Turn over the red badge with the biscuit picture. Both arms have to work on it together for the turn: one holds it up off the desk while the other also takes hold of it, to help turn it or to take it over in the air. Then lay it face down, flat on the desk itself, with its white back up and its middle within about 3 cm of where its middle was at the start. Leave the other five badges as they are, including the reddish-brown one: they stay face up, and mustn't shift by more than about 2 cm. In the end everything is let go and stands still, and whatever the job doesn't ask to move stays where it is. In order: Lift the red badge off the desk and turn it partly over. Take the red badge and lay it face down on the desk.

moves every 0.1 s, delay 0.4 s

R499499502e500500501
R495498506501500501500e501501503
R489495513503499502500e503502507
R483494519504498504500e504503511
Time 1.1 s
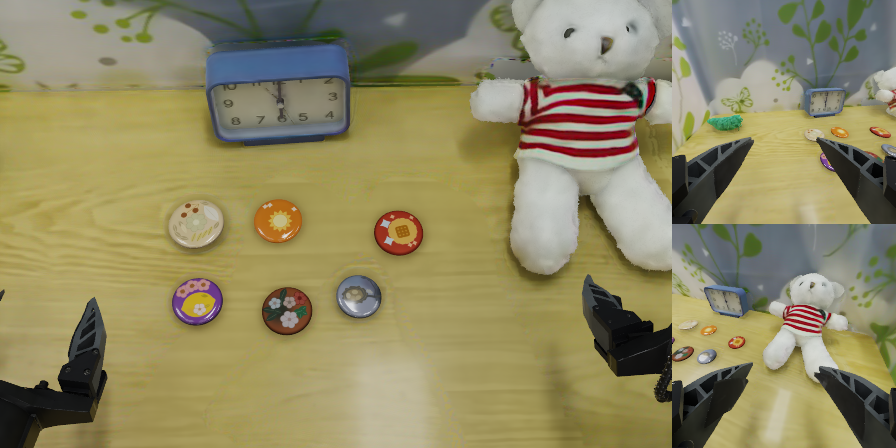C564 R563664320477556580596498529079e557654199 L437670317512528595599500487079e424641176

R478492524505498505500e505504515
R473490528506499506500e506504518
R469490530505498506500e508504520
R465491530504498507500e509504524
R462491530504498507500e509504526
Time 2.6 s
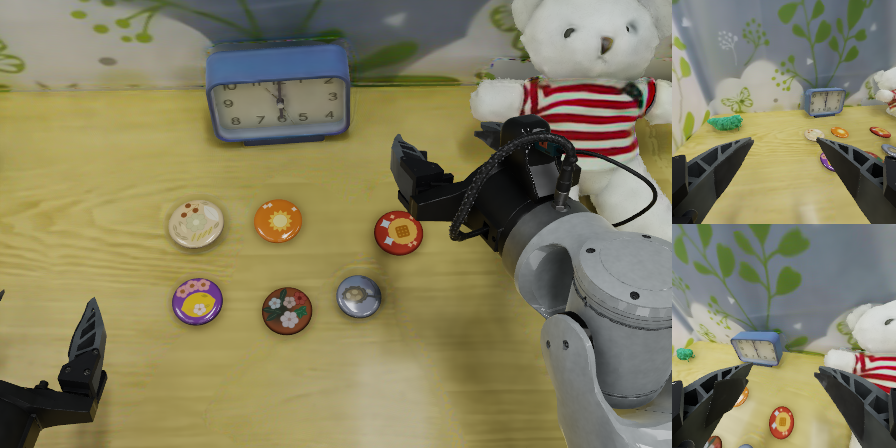C564 R521660351463543582593521531079e567657227 L437670317512528595599500487079e424641176

R493532495491502490500e509491522
R499531493491502490500e509490519
R504529492491502490500e508491517
R508526492493502490500e507491514
R509522493494502491500e506492512
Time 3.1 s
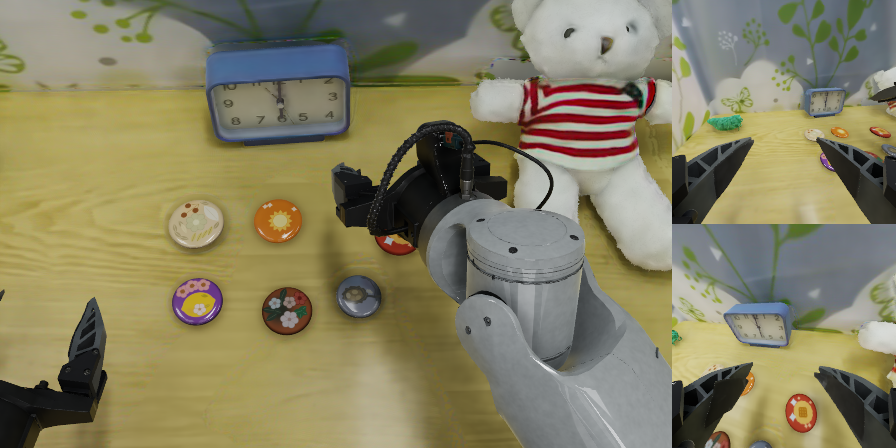C564 R510676351470560574595517525079e572653240 L437670317512528595599500487079e424641176

R510518494495502492500e505494510
R508512496497501494500e503495507
R505507497498500496500e502497504
R503503499e501499502
R502501501
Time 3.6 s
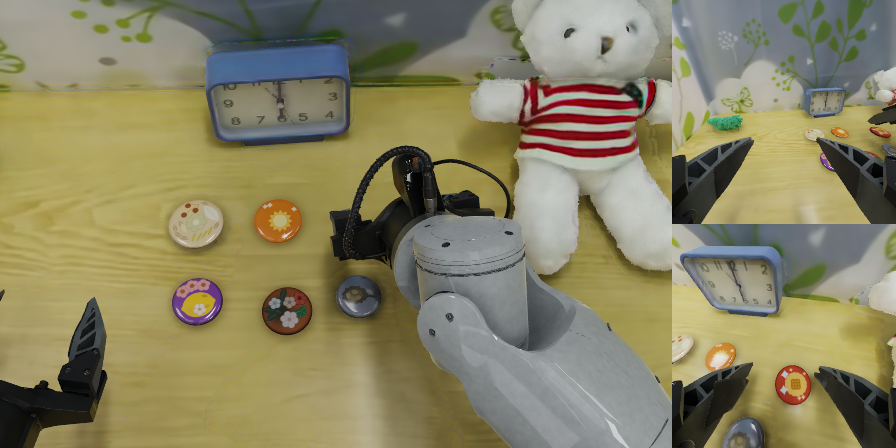C564 R513689347484574565598504520079e576649247 L437670317512528595599500487079e424641176

R502501501
hold
hold
hold
hold
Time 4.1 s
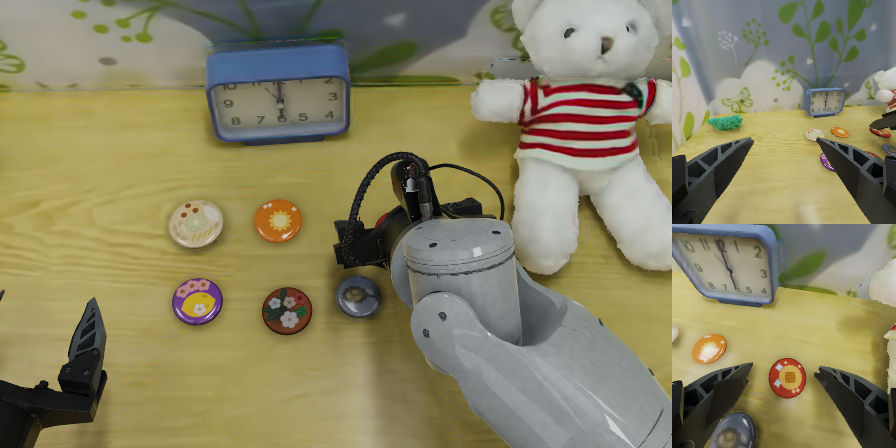C564 R514692346487577563598500519079e576648249 L437670317512528595599500487079e424641176

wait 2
R501502500500500500486
R502504500500500500486
R502505500500501500493
R501504499e508493505
R500504499e509491506
R503503501
R501505500
R500503500
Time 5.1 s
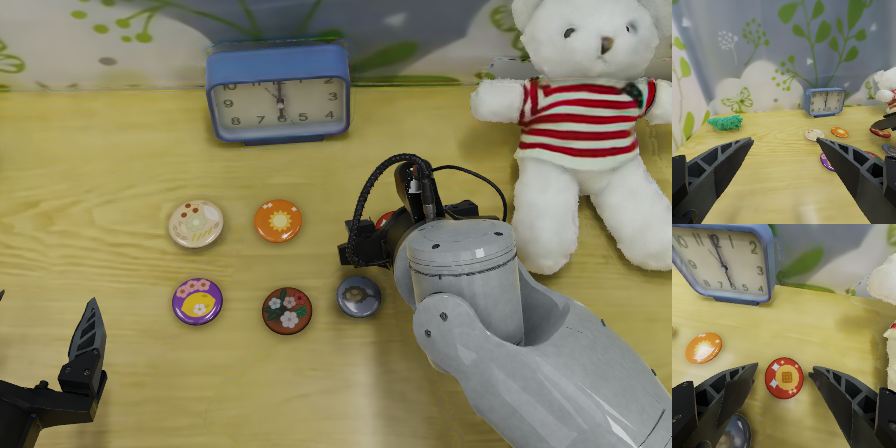C564 R515693346488577563598500519066e577647249 L437670317512528595599500487079e424641176

R500504500
R500505500e504496503
R500505499e504495504
R501502500
R500503500
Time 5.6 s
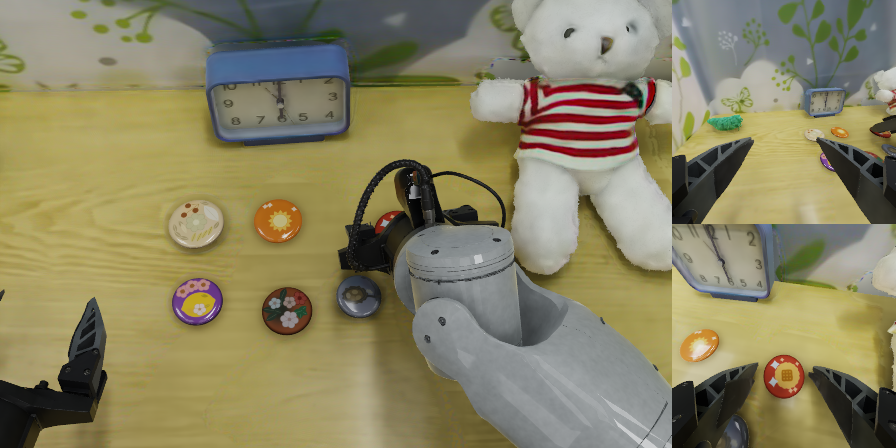C564 R516695346488577563598500519066e579645251 L437670317512528595599500487079e424641176

R500504501
R500503500
R499502500
R499503500
R499503500
